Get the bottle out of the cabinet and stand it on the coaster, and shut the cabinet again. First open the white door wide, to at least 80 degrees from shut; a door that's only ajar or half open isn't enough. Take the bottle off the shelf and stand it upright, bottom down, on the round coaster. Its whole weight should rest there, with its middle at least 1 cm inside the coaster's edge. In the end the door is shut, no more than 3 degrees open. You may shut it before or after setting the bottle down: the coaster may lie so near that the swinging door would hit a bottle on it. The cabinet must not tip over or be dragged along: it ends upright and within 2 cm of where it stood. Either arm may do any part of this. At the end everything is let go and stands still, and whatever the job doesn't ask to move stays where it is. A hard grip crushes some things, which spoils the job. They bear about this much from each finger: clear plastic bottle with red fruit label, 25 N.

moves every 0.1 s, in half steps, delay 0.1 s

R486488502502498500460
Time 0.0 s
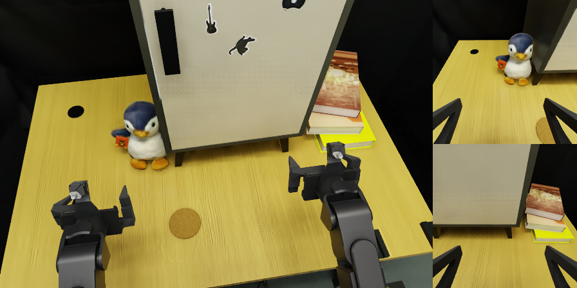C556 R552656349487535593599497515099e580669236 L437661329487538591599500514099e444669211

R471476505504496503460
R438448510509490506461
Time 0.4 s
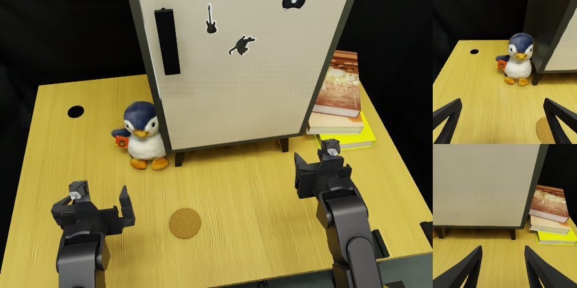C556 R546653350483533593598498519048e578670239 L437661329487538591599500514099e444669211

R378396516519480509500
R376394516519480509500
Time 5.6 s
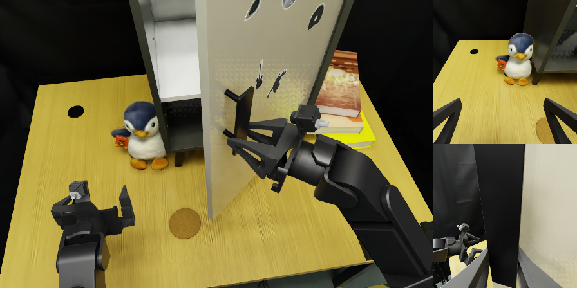C556 R507604325409500541541502591030e605650273 L437661329487538591599500514099e444669211

R578494454504486501500
R580496458502486498500 L513488504502502500500
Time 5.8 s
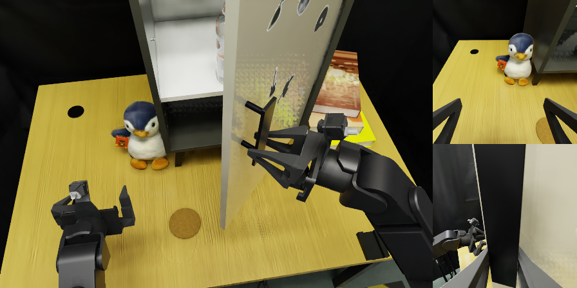C556 R515604320406500534534501594030e613647267 L437661329487538591599500514099e444669211

R579496462502486498500 L527478510506506499500
R578496470504488499500 L557448522514512498500
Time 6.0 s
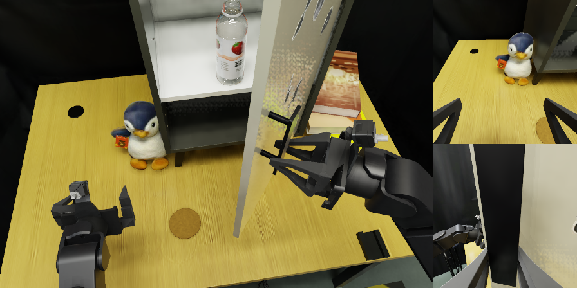C556 R522604317404500529529501596030e622642262 L438661329488539591599500514099e444669211

R579496474502488500500 L586422534520518499500
R581496479502488498500 L608398544527520498500
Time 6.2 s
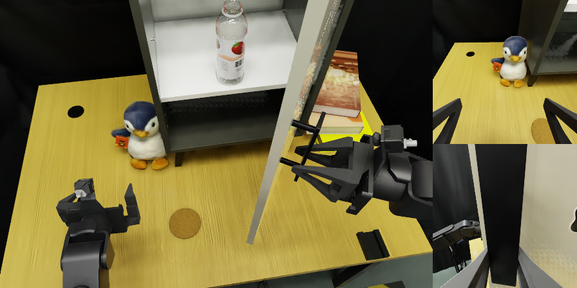C556 R530604314403500525525501597030e629636257 L443658330492535593600499509099e445670213

R582496483502490498500 L610394544527522498500
R581496487500490500500 L615396543527524496500
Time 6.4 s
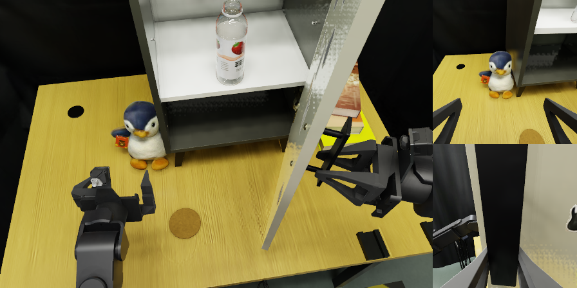C556 R538604312402500520520500598030e634631252 L453649335498528596600498502099e448670219

R581496491500492500500 L609396542527522498500
R582498497500492498500 L607400540525520498500
